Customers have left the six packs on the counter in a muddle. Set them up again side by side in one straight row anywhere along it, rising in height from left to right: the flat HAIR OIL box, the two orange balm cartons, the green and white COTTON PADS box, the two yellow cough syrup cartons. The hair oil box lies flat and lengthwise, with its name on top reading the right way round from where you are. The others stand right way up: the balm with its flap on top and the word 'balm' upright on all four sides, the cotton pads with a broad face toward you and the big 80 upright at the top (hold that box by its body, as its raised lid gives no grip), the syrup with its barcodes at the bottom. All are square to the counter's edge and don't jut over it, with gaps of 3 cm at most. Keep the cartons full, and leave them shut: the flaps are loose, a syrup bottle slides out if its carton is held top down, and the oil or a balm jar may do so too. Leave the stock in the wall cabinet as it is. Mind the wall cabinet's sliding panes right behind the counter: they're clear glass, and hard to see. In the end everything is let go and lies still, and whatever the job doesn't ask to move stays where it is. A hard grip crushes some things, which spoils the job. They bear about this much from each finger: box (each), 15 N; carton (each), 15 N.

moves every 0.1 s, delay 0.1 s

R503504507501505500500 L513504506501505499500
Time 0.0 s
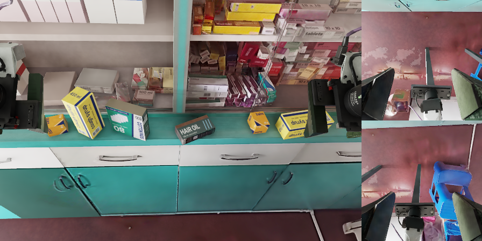C551 R579600323500589545600499500087 L421598322497587548600501504087

R506508514502510499500 L526508513502511499500
R506508514502510499500 L525508512502510499500
R508509518503513499500 L529508515504511498500
R509510522504516498500 L531507517505512498500
R510513524504518498500 L536509519506514497500
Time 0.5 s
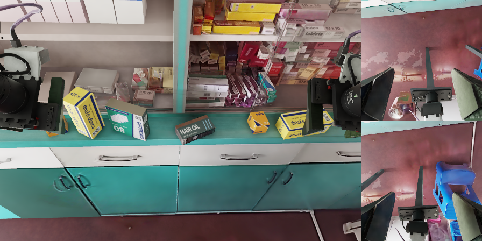C551 R581603326505589546599500489087 L430603326504588548600501491087

R510514526504518497500 L541508520507516496500
R511513527505518497500 L541509521507515496500
R511512527505519497500 L542508522507516496500
R509509522505515497500 L532505518506512496500
R509509522505515497500 L531507519505512496500
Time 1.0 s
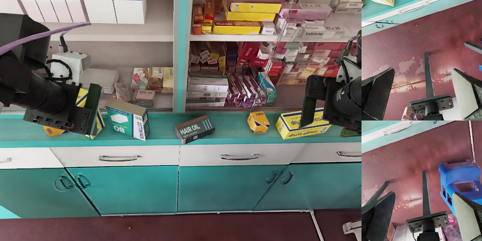C551 R584608333515587546595499470087 L446608331516585550596499472087

R509510522505516497500 L534512520504514496500
R511513524505518497500 L540517522504516496500
R509511520504514497500 L534514518503514496500
R509511520504515497500 L534512518504514496500
R509511521505516497500 L536511520505515496500
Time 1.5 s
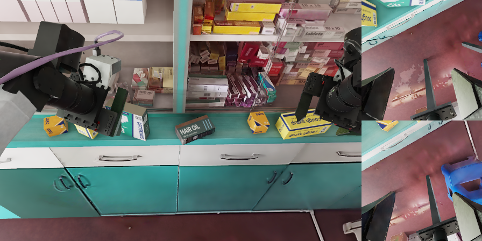C551 R587612340525585546588499453087 L459613338526583550590498457087

R510513523505517497500 L541515521505517496500
R509512519504514497500 L535513517503514497500
R509512519504515497500 L534514517503514497500
R510512520505516496500 L536513518504515496500
R511514522505517496500 L542516520505517496500
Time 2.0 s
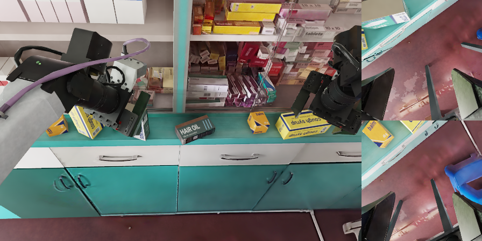C551 R589616345533584544580499441087 L470618343535581548583498444087

R509513518504514497500 L534514515504514496500
R509513518505515496500 L533516516504514496500
R510513518505516496500 L534516518505515496500
R511515521506518496500 L540520521505517496500
R509513517504514496500 L534517516504515496500
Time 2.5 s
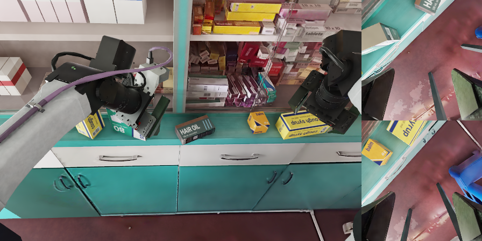C551 R592622351542581540569501428087 L482626348544578544573498431087

R510513517505515496500 L532518517504515496500
R510513517505516496500 L531518520505515496500
R511516519506518496500 L534523523505516495500
R509514516504514496500 L529517518504514496500
R510513517505515496500 L529514519506514495500
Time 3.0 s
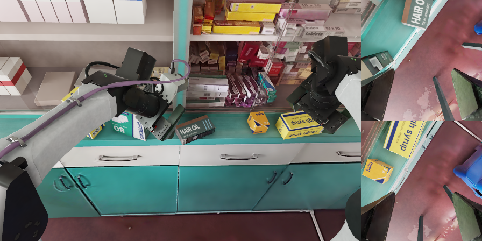C551 R595628356550580535555502416087 L492638354551578537561498421087

R511513519507517495500 L530511523507514494500
R512513520507518495500 L531512525508515494500
R512513521507518495500 L530514523507514494500
R511510520508517494500 L527512519506513495500
R511505519508516494500 L524506517506512494500
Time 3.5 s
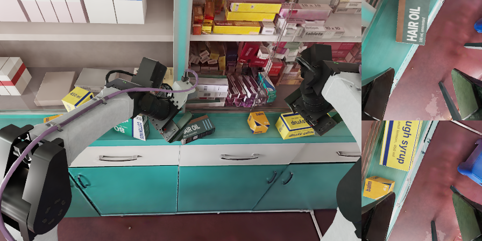C551 R599636361557577527539504408087 L500647360557575533551499414087

R509502517508514494500 L523502516506511494500
R508499515507511495500 L519500512505509495500
R507500512506510495500 L515497509504507496500
R507500512505509495500 L513495506503505496500
R507501512505509495500 L511494504503505496500
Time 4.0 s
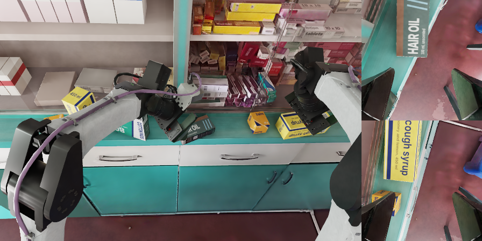C551 R601639364561575524529508404087 L502649363560573532546501411087

R507502511504508495500 L511495503502504496500
R507503510504508495500 L510495503502504497500
R506502510504507495500 L510496502501504497500
R505499509503506495500 L508497502501503497500
R504497508503504496500 L506498501501502498500
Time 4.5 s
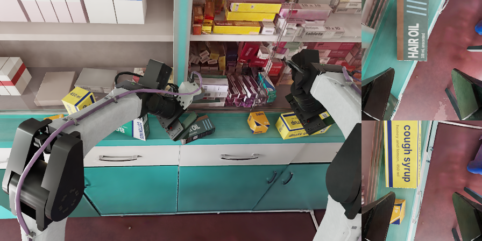C551 R602641366564574522522510403087 L504648364563571532544501410087

R504495506502503496500 L502500500
R503496504501502496500
R503496504501502496500
R503496504501502496500
R502498503500502496500 L499502499
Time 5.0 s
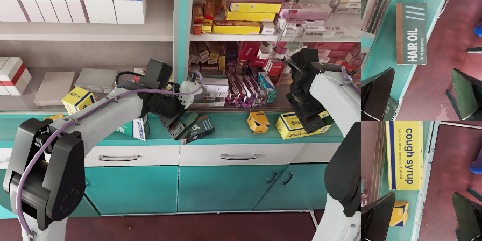C551 R602640367565573522520512403087 L505647364564570531543501410087

R502500500499501497500 L499502499
R501501499 L499502499
R501501497 L499502499
R501501497 L499502499
R500501498 L499502499
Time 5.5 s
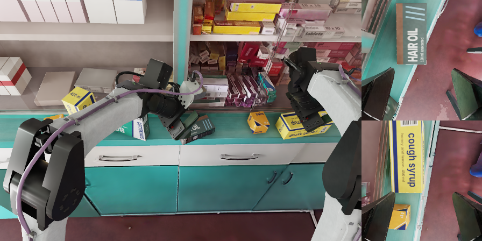C551 R603640368567571522519511403087 L505647364564570532543501410087

R500501498 L499502499
R500501498 L499502499
hold
R502510510 L510506504
R505519522500499500500 L521510509499501502500
R505518520 L520508509
R507521523 L517505513
R508518531504499500500 L510504513
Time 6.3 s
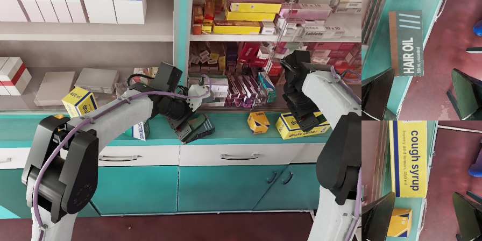C551 R603647372567572519519507402087 L513652365565571528539501408087

R508510529506499500500 L501507518500497501500
R506506519505499501500 L492514518499496501500
R505499509503499501500 L484517517499496501500
R505495508504499501500 L480515518500496500500
R505495508504499501500 L486511520501496499500
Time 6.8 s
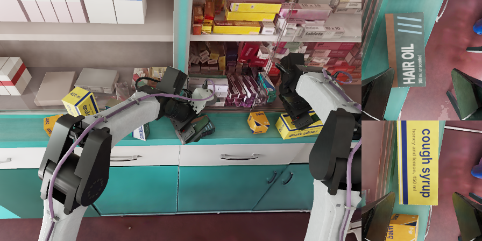C551 R604650377567571521520509402087 L512659370563572528541499409087

R505497507503499501500 L495511517502497499500
R504497506503499501500 L503510513
R501498504 L506506512
R498499503 L504499511
R497499502 L504493510503499498500
